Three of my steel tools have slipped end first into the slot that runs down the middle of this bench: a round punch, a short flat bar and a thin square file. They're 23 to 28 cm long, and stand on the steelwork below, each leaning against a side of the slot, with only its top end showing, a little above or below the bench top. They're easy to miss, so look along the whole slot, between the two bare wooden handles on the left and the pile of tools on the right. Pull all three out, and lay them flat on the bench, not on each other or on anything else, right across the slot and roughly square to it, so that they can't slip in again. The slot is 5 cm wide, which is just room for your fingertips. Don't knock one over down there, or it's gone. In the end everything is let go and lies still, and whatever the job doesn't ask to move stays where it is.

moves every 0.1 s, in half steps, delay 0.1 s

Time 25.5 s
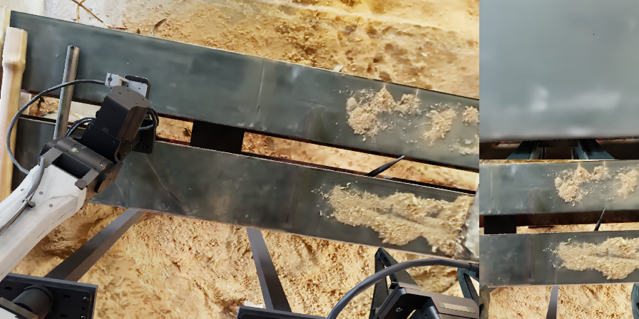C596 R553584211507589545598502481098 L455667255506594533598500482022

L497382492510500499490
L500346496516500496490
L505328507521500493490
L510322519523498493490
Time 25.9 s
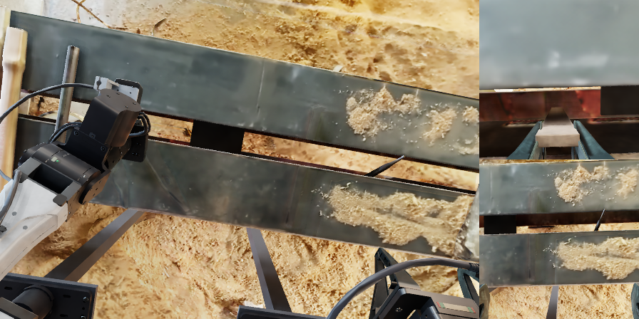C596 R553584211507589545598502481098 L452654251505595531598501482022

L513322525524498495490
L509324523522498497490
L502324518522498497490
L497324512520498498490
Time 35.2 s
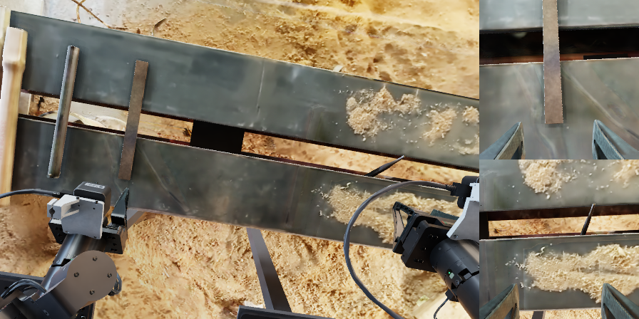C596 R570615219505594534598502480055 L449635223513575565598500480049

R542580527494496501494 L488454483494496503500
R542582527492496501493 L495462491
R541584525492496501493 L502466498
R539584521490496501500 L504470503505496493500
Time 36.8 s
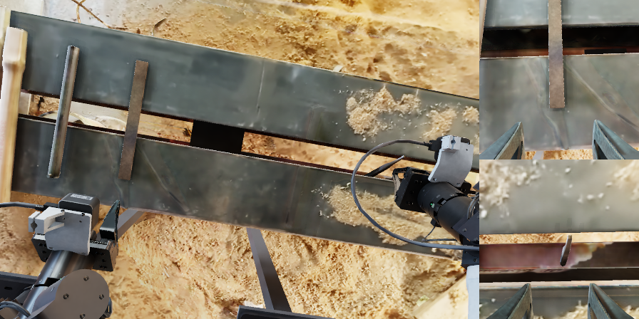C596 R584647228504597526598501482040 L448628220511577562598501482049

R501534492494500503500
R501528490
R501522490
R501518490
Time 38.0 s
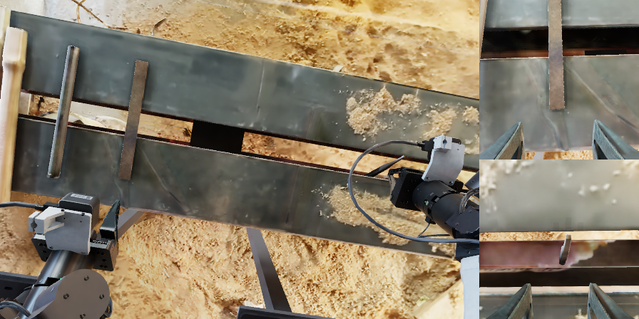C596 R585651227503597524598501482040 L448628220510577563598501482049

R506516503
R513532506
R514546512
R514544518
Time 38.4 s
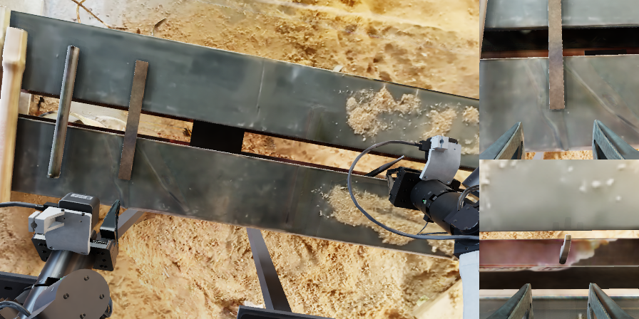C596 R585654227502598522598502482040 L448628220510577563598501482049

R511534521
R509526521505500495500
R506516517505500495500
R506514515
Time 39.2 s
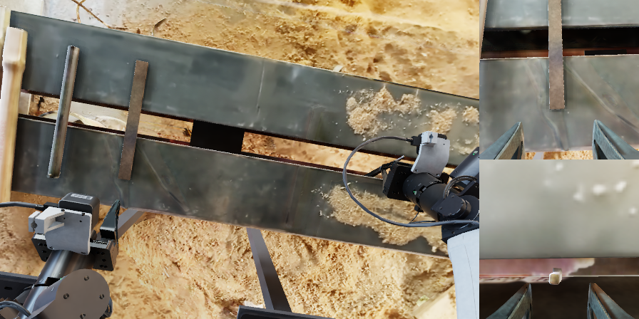C596 R587663229502597522598502482040 L448628220510577563598501482049

R502514514
R501510512
R501504510
R499500508
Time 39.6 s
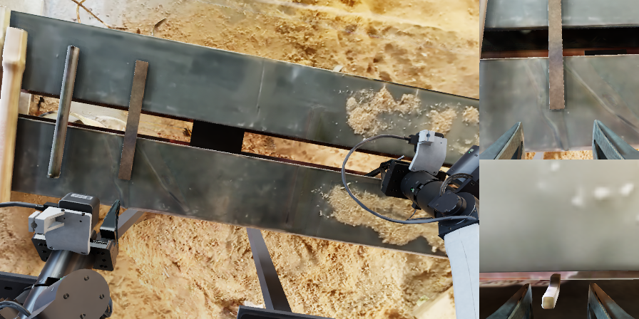C596 R588665229503597522598501482040 L448628220510577563598501482049

R499500508
R499500508
R499500508
R499500506
R497500504
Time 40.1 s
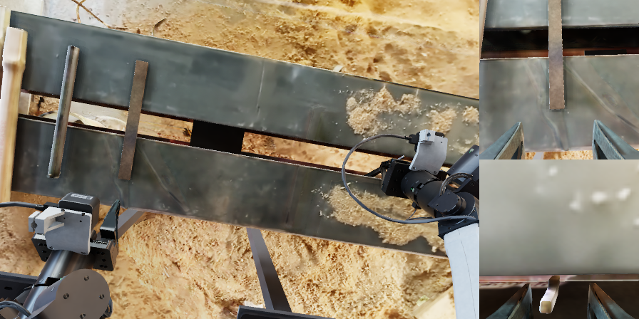C596 R588665230503597523598501482040 L448628220510577563598501482049

R497500504
hold
hold
hold
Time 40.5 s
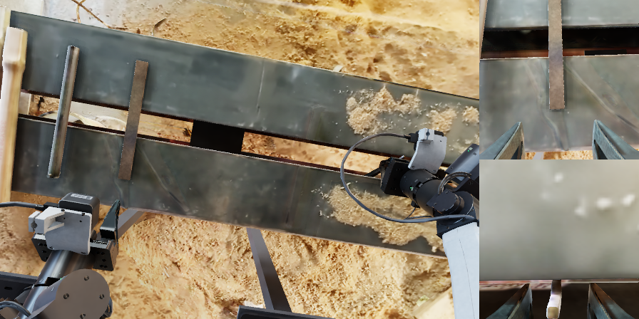C596 R587665230503597523598501482040 L448628220510577563598501482049

hold
R500500500500500500460
R500500500500500500460
R500500500500500500483
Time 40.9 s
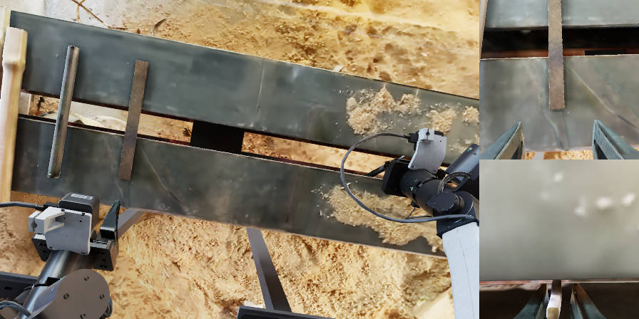C596 R587665230503597523598501482012 L448628220510577563598501482049

R500500500500500500494
R500500500500500500494
R500500500500500500494
R500476500
R500452502
R503412510510500499494
R507372525524500495494
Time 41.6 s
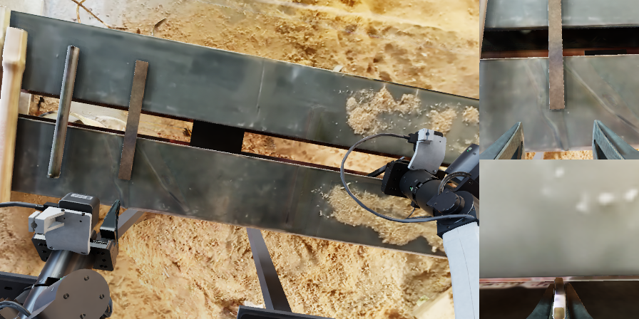C596 R587664229502598521598502482007 L448628220510577563598501482049

R510334531533500492494
R510354531531500492494
R510348531533500492494
R505350524530500496494
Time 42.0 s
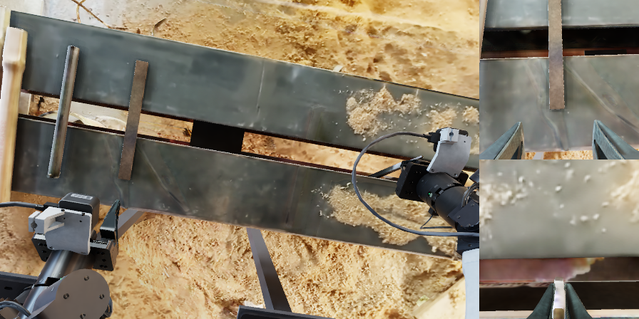C596 R588647233505594532598500482007 L448628220510577563598501482049

R502336516530500498494
R503314512534500496494
R503350508528500495494
R500350502528500495494
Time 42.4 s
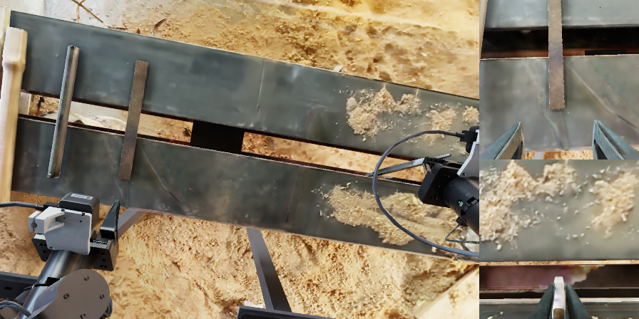C596 R588629236507591542598501482007 L448628220510577563598501482049

R495352495524500497494
R495332491524500497494
R497354492524500495494
R495344491524500495494
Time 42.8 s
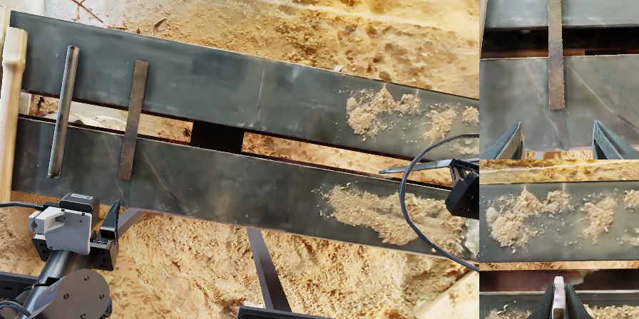C596 R589616236507589546598502482007 L448628220510577563598501482049

R490344485522500497494
R490352487518500498494
R493368491516498498494
R489420491508498501494
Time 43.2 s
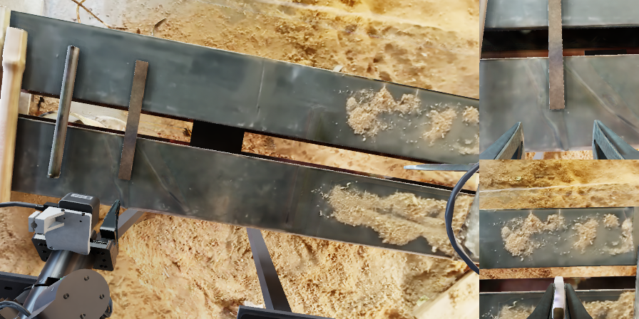C596 R589592236511584554598499482007 L448628220510577563598501482049

R491462491505498505494
R493486493
R496486497
R500476500508500499494
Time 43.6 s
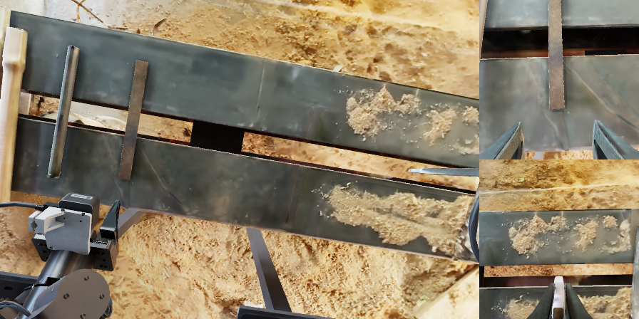C596 R588591234508585552598502482007 L448628220510577563598501482049

R500472502510500497494
R502472502510500497494
R502472504510500497494
R500474502510500497494
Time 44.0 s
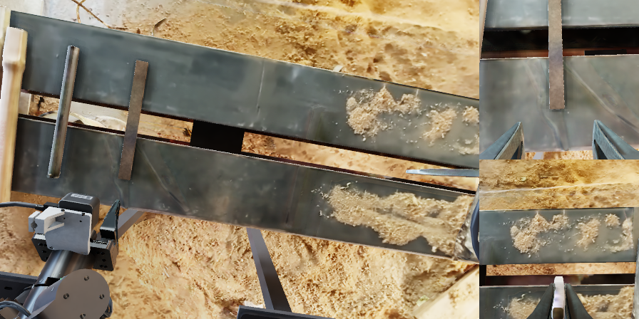C596 R588591234507585553598503482007 L448628220510577563598501482049

R500480502508500497494
R498486500
R498488500
R500490498
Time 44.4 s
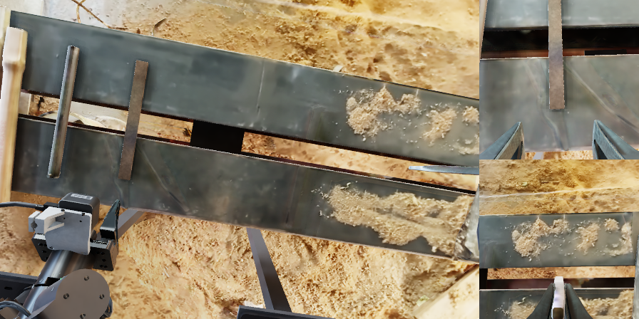C596 R588589235507583555598503482007 L448628220510577563598501482049

R500494498
hold
R500508500
R500508500
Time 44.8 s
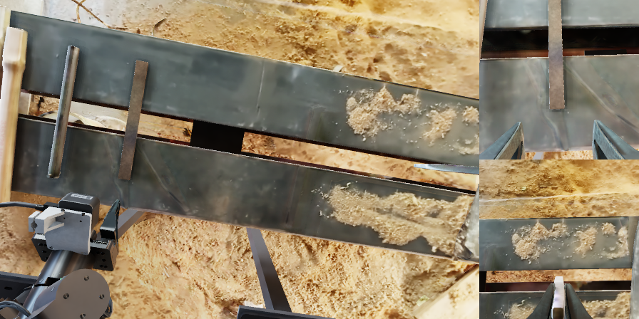C596 R588587235509582556598502482007 L448628220510577563598501482049

R500508500
R500508500
R500508500
R500506500
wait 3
R495500511508500497494
R488500518518500496494
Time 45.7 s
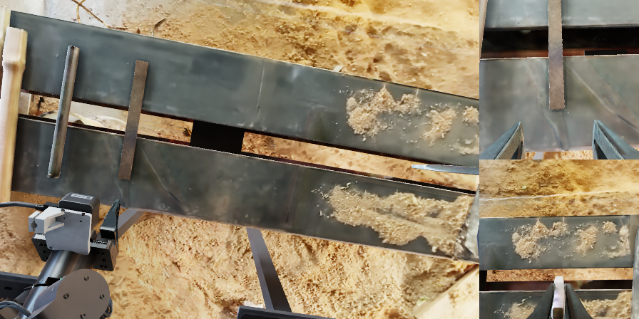C596 R588588235508582556598502482007 L448628220510577563598501482049

R461496529528500495494
R438482540537500491494
R435468548539498489494
R434462552539498489494
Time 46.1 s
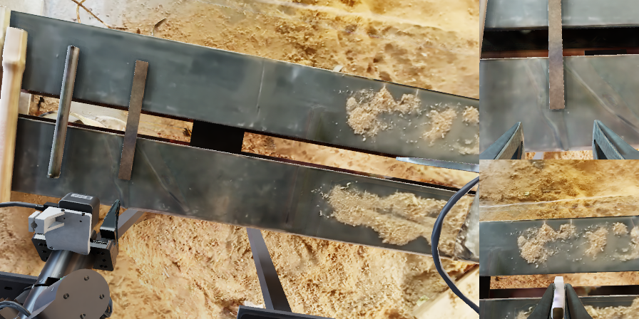C596 R579593236508577563598504483007 L448628220510577563598501482049

R440466552537502489494
R441476548533504490494
R435480546531506490494
R437476546531508490494
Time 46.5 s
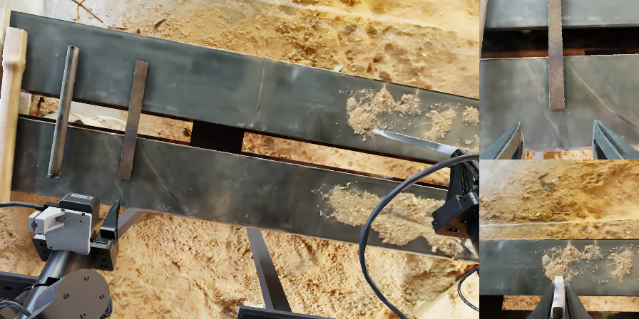C596 R566593242508569572599504486007 L448628220510577563598501482049

R447474541529508490494
R447478541529510490494
R449484541531510490494
R466484534527510491494
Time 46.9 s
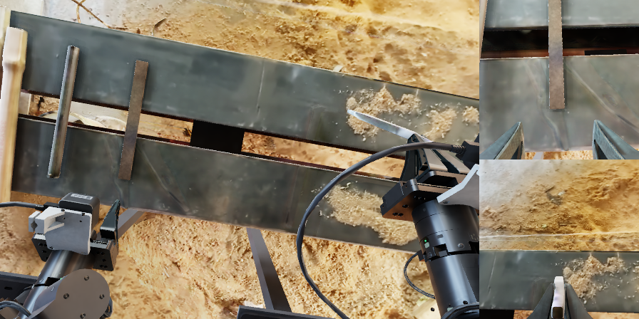C596 R554596246509563578599503486007 L448628220510577563598501482049

R474490533527510491494
R482490534529512490494
R491504527527512491505
R497512525523510491500
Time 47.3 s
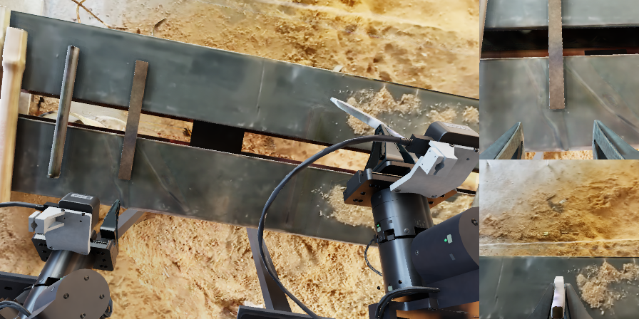C596 R547602249510559580599503486007 L448628220510577563598501482049

R505508509521508493500
R509512493515508494500
R502522464509506495500
R497532442501506496500
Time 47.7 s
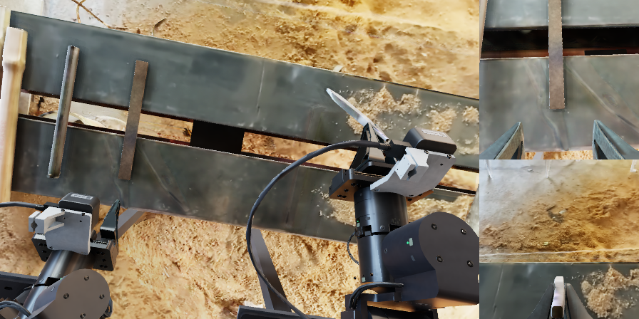C596 R547605249511552585599503485007 L448628220510577563598501482049

R495544428496506497500
R495552424490506497500
R496554434488506497500
R496566436484504500500
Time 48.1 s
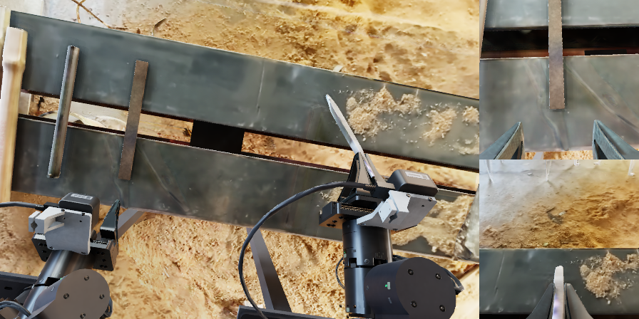C596 R545608238512550586599502485007 L448628220510577563598501482049

R494576434480504500500
R494580434478504501500
R494592434474504501500
R494602434472504501500
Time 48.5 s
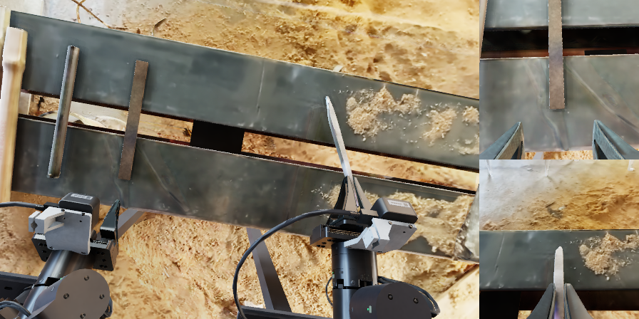C596 R544614229512551585599502484007 L448628220510577563598501482049

R494604438470504502500
R495610440470504502500
R495608444472504501500
R496602450474504501500
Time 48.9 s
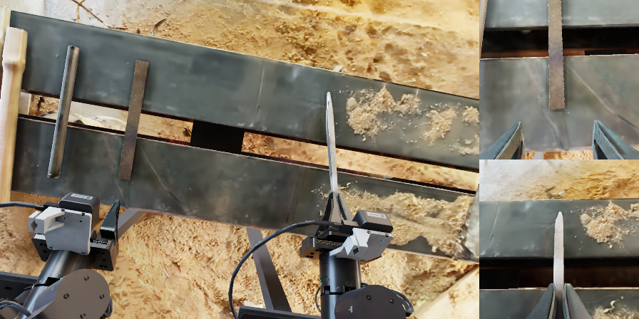C596 R542626221511558581599503484007 L448628220510577563598501482049

R499598456478504499500
R500586466484504498500
R501576474488504497500
R504568479488504497500
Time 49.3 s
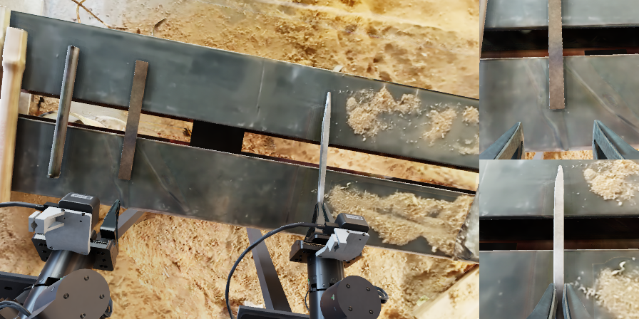C596 R541641214510566575599503484007 L448628220510577563598501482049

R504558485492504497500
R505550489494504497500
R507536491496504497500
R507532493496504497500
